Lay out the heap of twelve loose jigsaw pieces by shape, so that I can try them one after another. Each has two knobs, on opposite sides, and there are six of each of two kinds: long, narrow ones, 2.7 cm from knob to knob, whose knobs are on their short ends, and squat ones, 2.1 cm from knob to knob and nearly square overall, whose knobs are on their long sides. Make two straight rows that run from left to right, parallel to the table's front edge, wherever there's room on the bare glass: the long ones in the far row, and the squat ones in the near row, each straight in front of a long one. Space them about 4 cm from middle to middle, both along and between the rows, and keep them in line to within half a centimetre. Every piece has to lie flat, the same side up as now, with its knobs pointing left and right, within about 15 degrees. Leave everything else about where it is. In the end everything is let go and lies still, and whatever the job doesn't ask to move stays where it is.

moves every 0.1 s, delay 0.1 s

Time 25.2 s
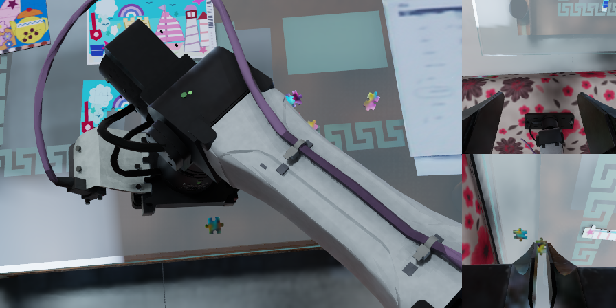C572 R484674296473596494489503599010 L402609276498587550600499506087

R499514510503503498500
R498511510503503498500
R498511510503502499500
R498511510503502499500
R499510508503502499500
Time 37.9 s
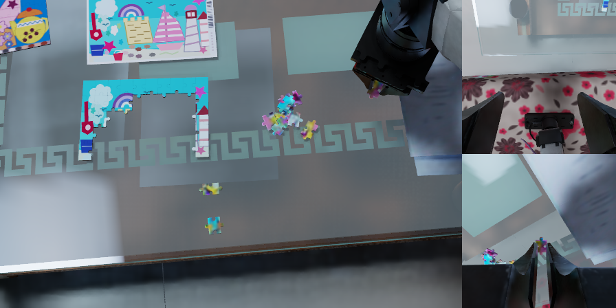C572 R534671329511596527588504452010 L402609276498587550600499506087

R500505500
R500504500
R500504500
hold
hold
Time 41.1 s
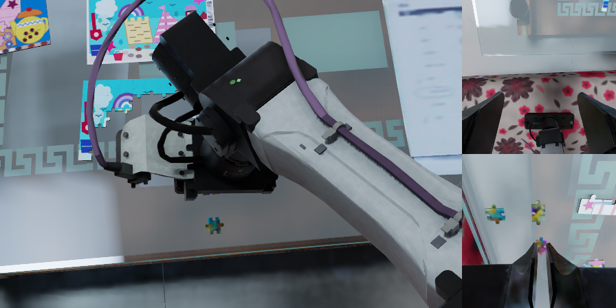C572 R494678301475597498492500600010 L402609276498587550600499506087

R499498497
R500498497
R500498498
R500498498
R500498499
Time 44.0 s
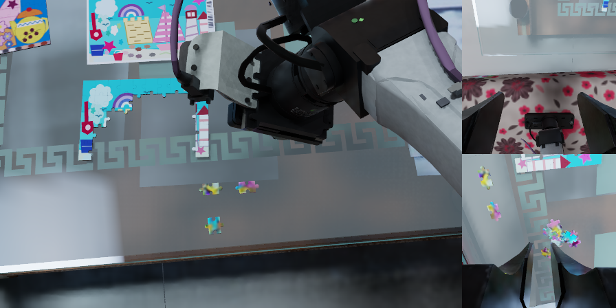C572 R507668318452587511512494599021 L402609276498587550600499506087

R505521514497502504500
R497523507497500502500
R496523504497499501500
R497520505
R497519505
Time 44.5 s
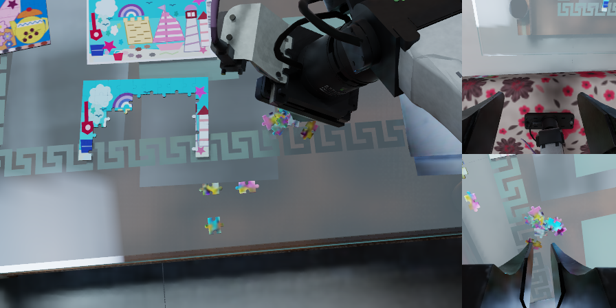C572 R509669321450586511515495599021 L402609276498587550600499506087

R497519505
R497519505
R498516504
R499509504
R499501503
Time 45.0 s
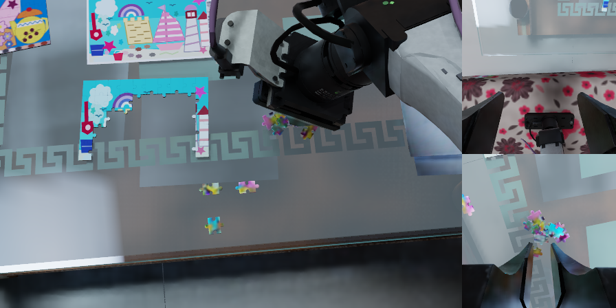C572 R509674321450586509515498599021 L402609276498587550600499506087

R499497503
R499498502
R500498501
R500498501
R500498501
R500498501
R500498501
R500498501
R500498501
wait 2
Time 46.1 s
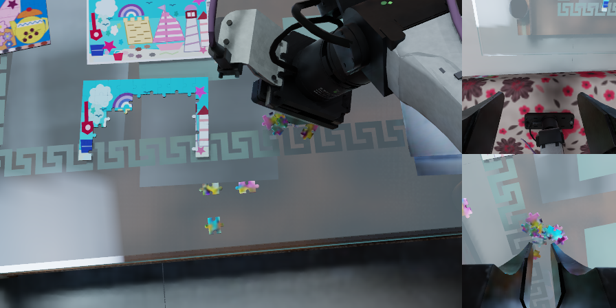C572 R508674322449586510514497599021 L402609276498587550600499506087

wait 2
R500505499499500499500
R501510498498499499500
R501513498497499499500
R502516497496500498500
R501514497497500498500
R501510497
R501506498
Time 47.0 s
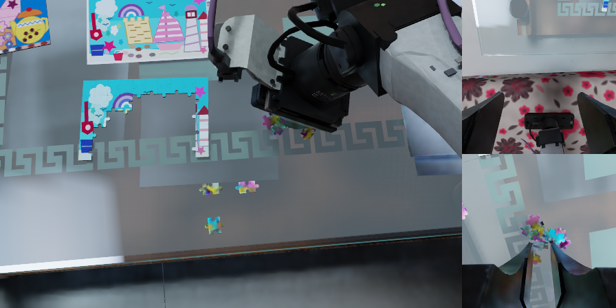C572 R508677321450587507514499599021 L402609276498587550600499506087

R502505498
R502505498
R502505498
R502505498
R502505498
R502505498
R502505498
R502505498
R502505498
R502504498
R501503499
R501502499
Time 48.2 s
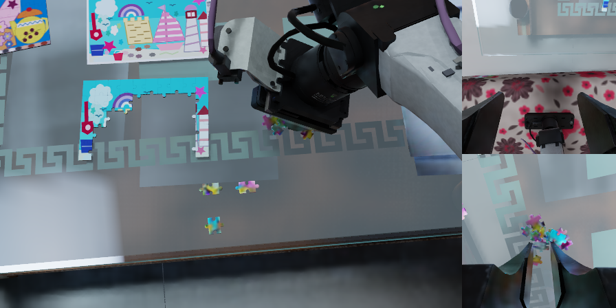C572 R508678321451587507514500599021 L402609276498587550600499506087

R501502499
R501502500
R502502500
R502502500
R501502499
R501502499
R501502499
R502502500
R501503499
R501504499499500499500
R501504499499500499489
R502504499499500499489
R502503498498500500493
R502504497498500500495
R501504497498500499495
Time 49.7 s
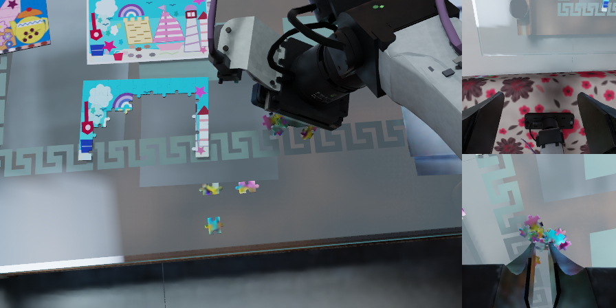C572 R508678322451587508514499599015 L402609276498587550600499506087

R500504497498500499495
R500498498499500500505
R501492500501500501500
R499484501503500502500
R498476502505500502500
R498477501504500502500
R499477502504500502500
R499477502504500502500
R499477503505500502500
R498477503505500502500
R499477503505500502500
R499477503505500502500
R499479503504500502500
R499484502503500502500
R499493501
R499499500
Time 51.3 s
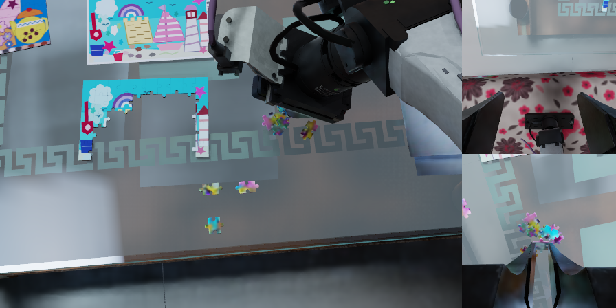C572 R508672322449585511514495599015 L402609276498587550600499506087

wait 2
R495491490502498498500
R490480480505496497500
R485479463505494493500
R479481450505493491500
R477493444502492489500
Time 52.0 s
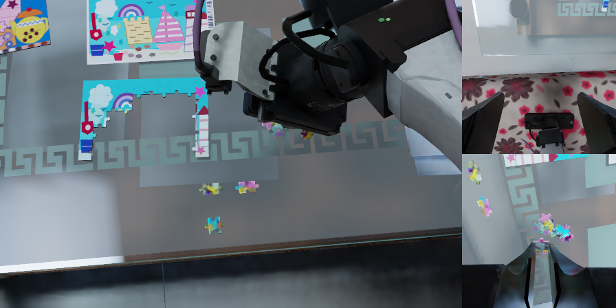C572 R503665313451586512506490599015 L402609276498587550600499506087

R478505442499492489500
R482517450496493489500
R484524456495494490500
R493527474495497491500
R501529487494500492500
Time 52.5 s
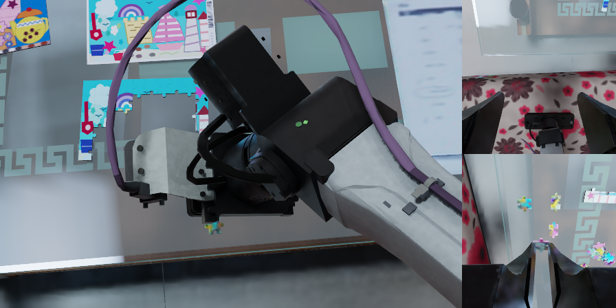C572 R493668293458591503492493599015 L402609276498587550600499506087

R506531496494502492500
R508536496493503491500
R508531497494503492500
R507524498496502494500
R506518498497502495500
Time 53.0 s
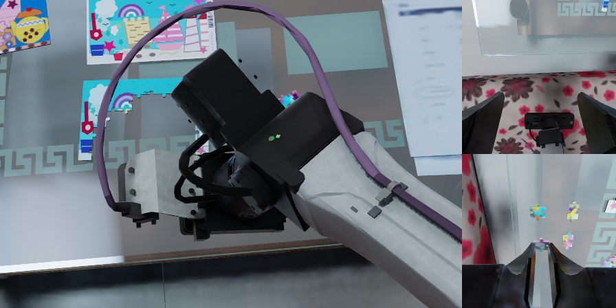C572 R493673291462593499490497599015 L402609276498587550600499506087

R506517498497502495500
R506517498497502495500
R506517498497502495500
R505516498497502496500
R504511498498501497500
R502505499
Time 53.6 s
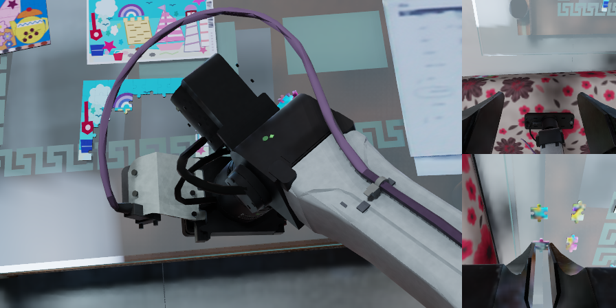C572 R494677290466594497492500600015 L402609276498587550600499506087

hold
hold
hold
R500500500500500500514
R500500500500500500512
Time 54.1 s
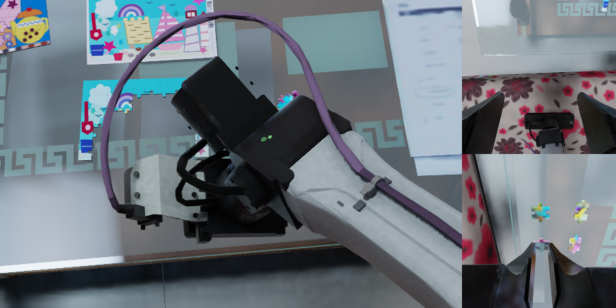C572 R495677290467594497492500600018 L402609276498587550600499506087

R500500500500500500508
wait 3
R498491502502500502500
R497482503504500504500
R497474504506500505500
R496466505507500507500
R499468511507514507500
R502473516505527506500
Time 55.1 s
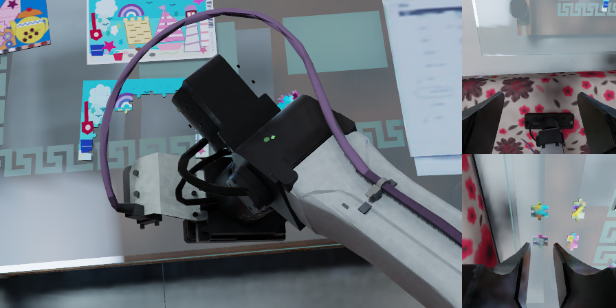C572 R494675290465594499493499600027 L402609276498587550600499506087

R509482522501547504500
R514487530500562504500
R518488534501569504500
R520488534501571504500
R520488534501572504495
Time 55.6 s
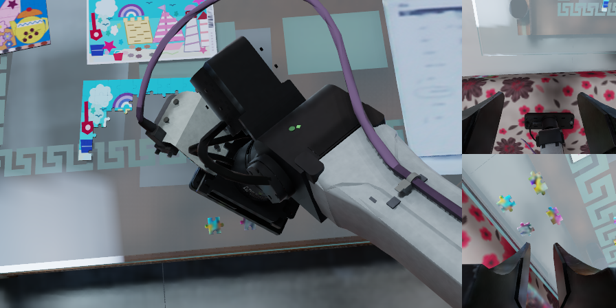C572 R500673295472595514550502587027 L402609276498587550600499506087

R521488534501573504494
R520488536502572503495
R520489536501571502500
R521491534500567501500
R522493530499564501500
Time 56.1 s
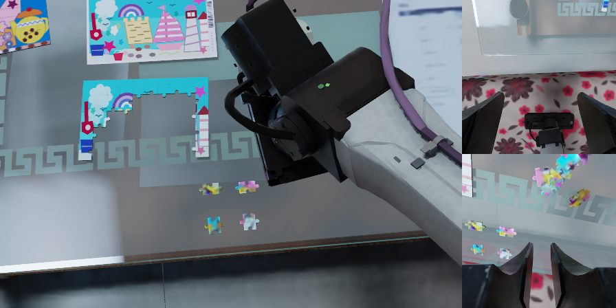C572 R508672306491595529598504518021 L402609276498587550600499506087

R521494528499557500500
R519494526499551500500
R515496527500538500500
R512499527501527500500
R510502518500516499500
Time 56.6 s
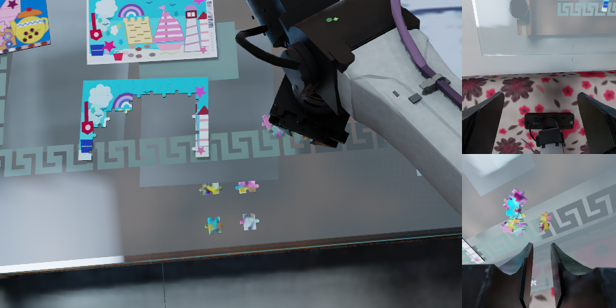C572 R513673316507596526590505458021 L402609276498587550600499506087

R508504510500510498500
R506501505500505498500
R505497506501503498500
R504495506502502498500
R504494506
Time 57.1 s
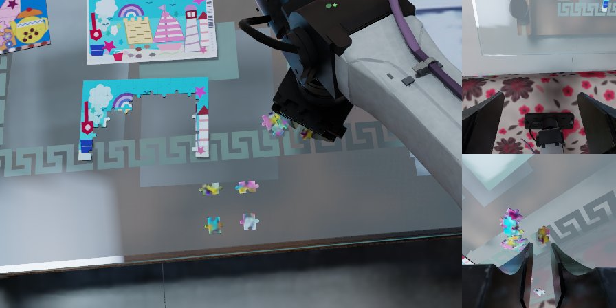C572 R514676318510597523586504449021 L402609276498587550600499506087

R504494507
R504494507
R503495506
R503497504
R503499501
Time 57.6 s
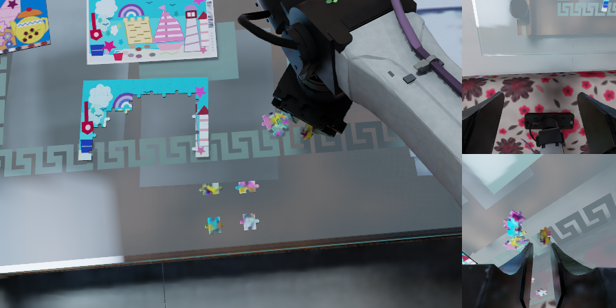C572 R514674320511596525585504448021 L402609276498587550600499506087

R502500501
hold
hold
hold
hold
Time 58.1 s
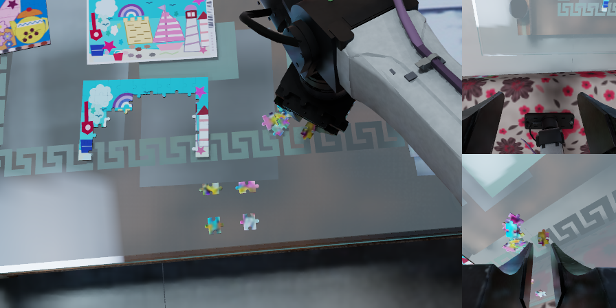C572 R515674320512596525585503448021 L402609276498587550600499506087

R500504499499500500500
R500509498498500499500
R500513497497500499500
R501514497497500499500
R500510497
R500507498498500499500
R500505498
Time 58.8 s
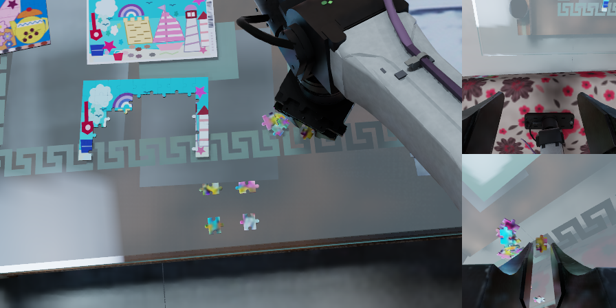C572 R515678319513597522585500447021 L402609276498587550600499506087

R500504498
R500502498
R500502498
R500502498
R500502499
R500502498
R500502498
R500502498
R500502498
R500502498
R500502499
R500502499
R500502498499500500486
R500502499500500500486
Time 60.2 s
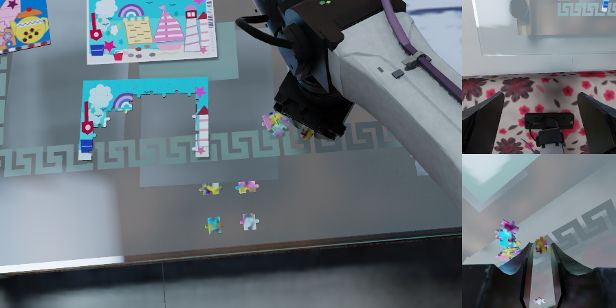C572 R515679319514597521585499447017 L402609276498587550600499506087

R500502499500500500493
R499502500
R499501500
R499502500
R498496501501500501500
R498491502503500502500
R497483503504500503500
R496475504506500504500
R496475504506500504500
R496476504506500504500
R497476504506500504500
R497476504506499504500
R497476504506499504500
R496476504506499504500
R496477505506499504500
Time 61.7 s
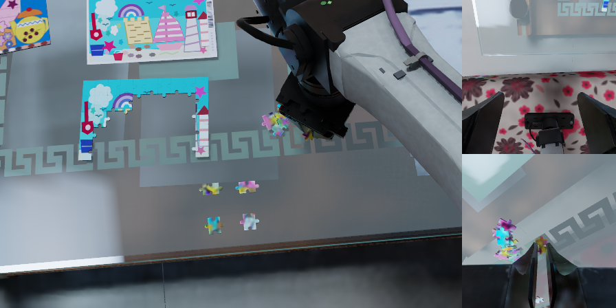C572 R516677319514597522585500447010 L402609276498587550600499506087

R496484505504499503500
R497493503
R498500501
R498502501
R498502501
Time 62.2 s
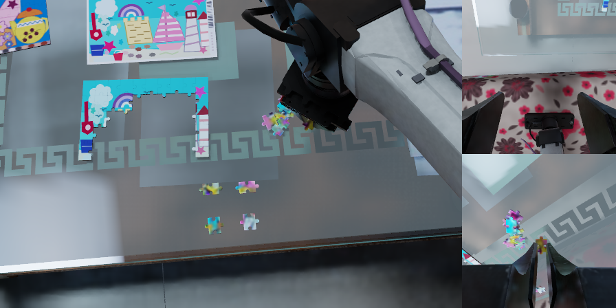C572 R515672320512596526585504447010 L402609276498587550600499506087

R499502501
R499501501
R499501501
R499501501
R499501501
R499501502
R499502501
R500502501
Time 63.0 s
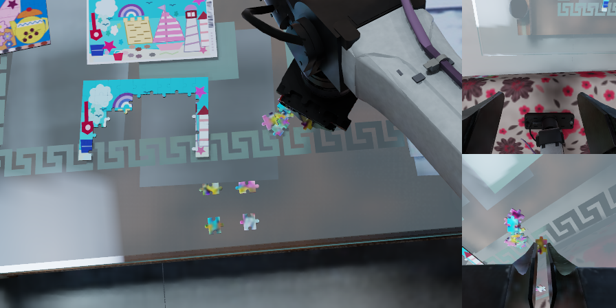C572 R515672320511596526585505448010 L402609276498587550600499506087

R500503500
R500503500
R497497500502487500500
R493490499504472501500
R489488496506452500500
R485485491507438500500
